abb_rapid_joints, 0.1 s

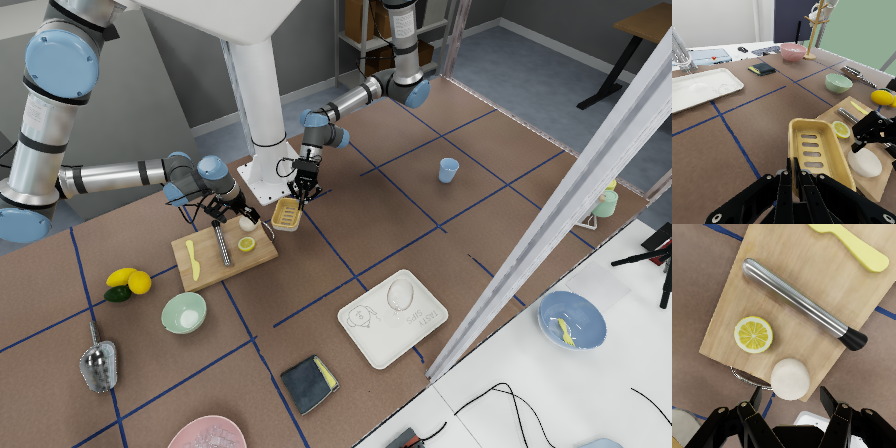R joints 13 -87 119 -68 104 150, 197 -220 69, -8 19 -98, -92 -38 0, 88. L joints -8 -121 -99 -132 -72 -39, 312 -47 126, 43 -53 -73, -68 -72 12, 8. Camera 1066 -398 1074, -51 34 -79, 56 83 -1
T_ROB_R: MoveAbsJ [12.8,-87.3,118.9,-68.2,104.0,150.1], vmax, fine, tool0;
T_ROB_R: g_MoveTo 87.8;
T_ROB_L: MoveAbsJ [-8.0,-121.5,-99.0,-131.7,-71.6,-39.2], vmax, fine, tool0;
T_ROB_L: g_MoveTo 7.7;

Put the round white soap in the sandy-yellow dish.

T_ROB_R: MoveAbsJ [12.4,-86.5,116.5,-66.9,103.5,150.3], vmax, fine, tool0;
T_ROB_R: g_MoveTo 47.9;
T_ROB_L: g_MoveTo 0.3;
